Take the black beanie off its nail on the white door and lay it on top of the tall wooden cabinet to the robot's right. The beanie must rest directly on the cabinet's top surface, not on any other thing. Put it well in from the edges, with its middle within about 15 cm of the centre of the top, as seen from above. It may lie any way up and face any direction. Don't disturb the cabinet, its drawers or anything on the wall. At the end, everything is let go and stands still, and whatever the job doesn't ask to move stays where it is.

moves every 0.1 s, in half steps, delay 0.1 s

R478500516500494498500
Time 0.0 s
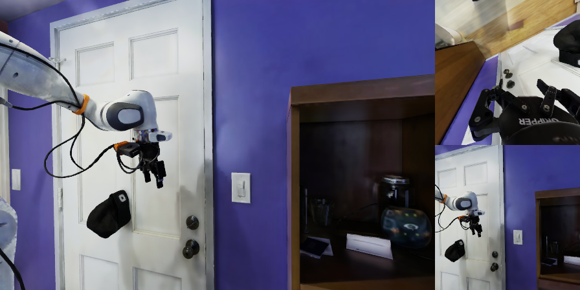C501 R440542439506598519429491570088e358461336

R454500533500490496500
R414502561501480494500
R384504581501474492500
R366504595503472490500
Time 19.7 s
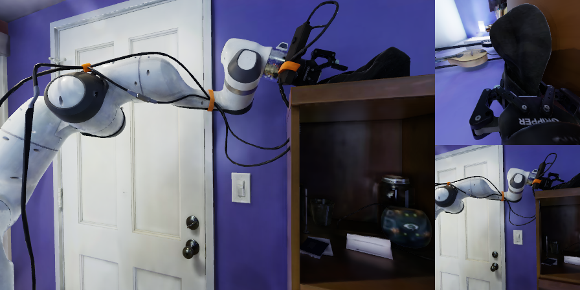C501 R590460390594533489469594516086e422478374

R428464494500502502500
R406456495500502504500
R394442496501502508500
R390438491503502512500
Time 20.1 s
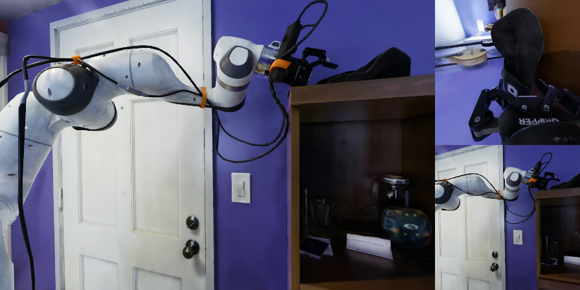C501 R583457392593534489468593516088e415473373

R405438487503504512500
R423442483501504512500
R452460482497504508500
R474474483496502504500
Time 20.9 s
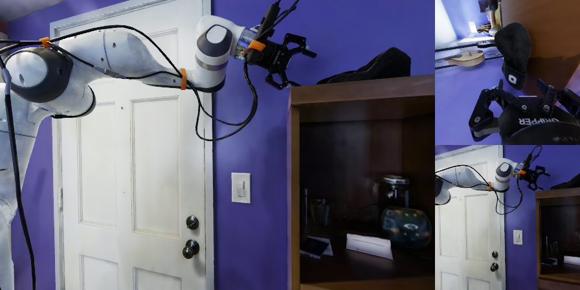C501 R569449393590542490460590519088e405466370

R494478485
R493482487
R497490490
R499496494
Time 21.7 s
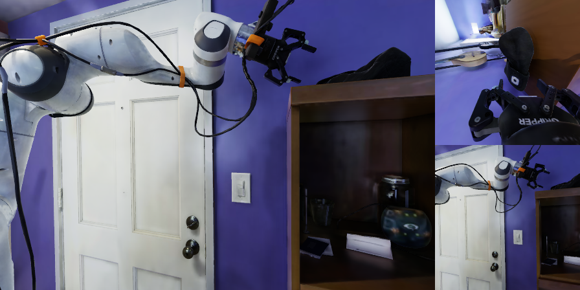C501 R568447390590541488461590518088e404466369

hold
hold
hold
hold
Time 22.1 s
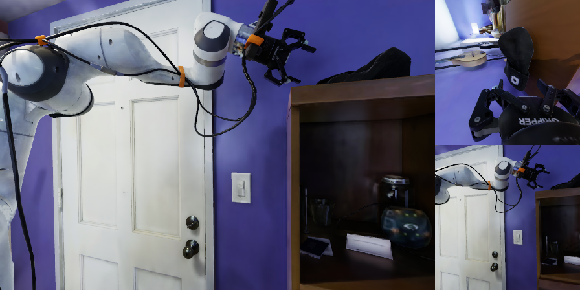C501 R568447391590541488461590517088e404466369

hold
hold
hold
hold
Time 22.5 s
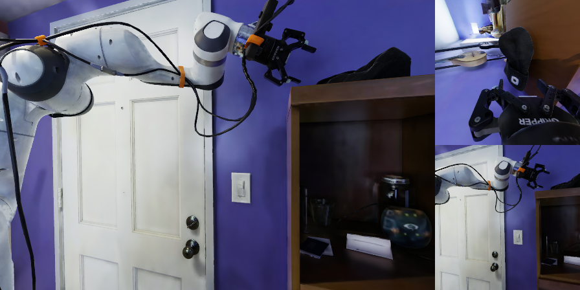C501 R568447391590541488461590517088e404466369

hold
hold
hold
hold
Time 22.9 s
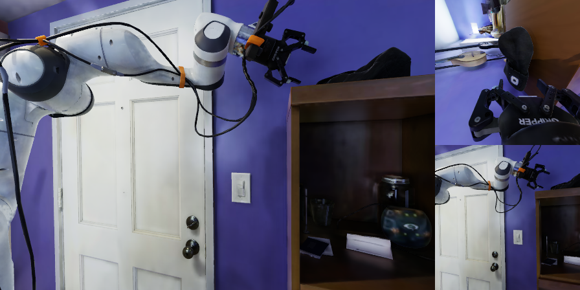C501 R568447391590541488461590517088e404466369

done
